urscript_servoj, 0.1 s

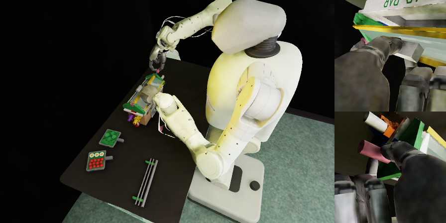R joints 107 -41 -23 86 -62 28 -26, 514 -158 191, -23 18 -96, -96 11 25, 13, tips -29 -86 195, -26 -104 195, -15 -76 100, 4 -80 92, 22 -87 79. L joints 22 -30 59 108 -128 13 -15, 482 27 183, 28 -65 -70, 95 7 31, 12, tips -29 94 190, -30 113 190, -12 79 98, 5 80 91, 24 86 80. Camera 148 690 863, 22 -61 -76, -94 -34 0
servoj([1.8659, -0.7234, -0.3987, 1.4966, -1.0846, 0.4940, -0.4485]) # right
rq_move(220) # right
set_thumb([-0.029, -0.086, 0.195]) # right
set_index([-0.026, -0.104, 0.195]) # right
set_middle([-0.015, -0.076, 0.100]) # right
set_ring([0.004, -0.080, 0.092]) # right
set_little([0.022, -0.087, 0.079]) # right
servoj([0.3868, -0.5239, 1.0234, 1.8811, -2.2304, 0.2269, -0.2611]) # left
rq_move(224) # left
set_thumb([-0.029, 0.094, 0.190]) # left
set_index([-0.030, 0.113, 0.190]) # left
set_middle([-0.012, 0.079, 0.098]) # left
set_ring([0.005, 0.080, 0.091]) # left
set_little([0.024, 0.086, 0.080]) # left

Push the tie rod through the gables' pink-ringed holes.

servoj([1.8648, -0.7168, -0.3970, 1.4963, -1.0791, 0.4922, -0.4553]) # right
rq_move(255) # right
set_index([-0.026, -0.104, 0.196]) # right
rq_move(255) # left
set_thumb([-0.030, 0.093, 0.190]) # left
